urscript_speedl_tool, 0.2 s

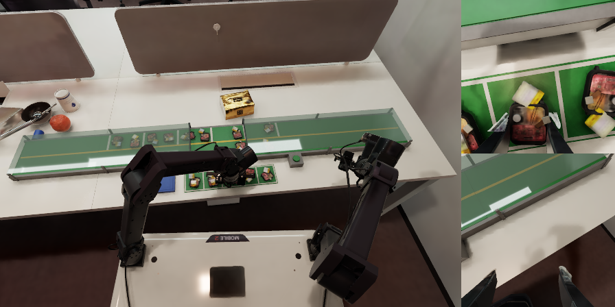R 422 699 404, 27 77 58, 91 0 -41, 57. L 8 851 427, 2 96 29, 100 0 -7, 36. Camera 866, 1 84 54, 100 -1 0

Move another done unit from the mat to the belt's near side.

speedl(in_tool([0.000, 0.000, 0.000, 0.00, 0.00, 0.00]), a=5) # right
rq_move(87) # right
speedl(in_tool([0.018, -0.002, -0.037, -0.02, -0.01, -0.01]), a=5) # left
rq_move(190) # left
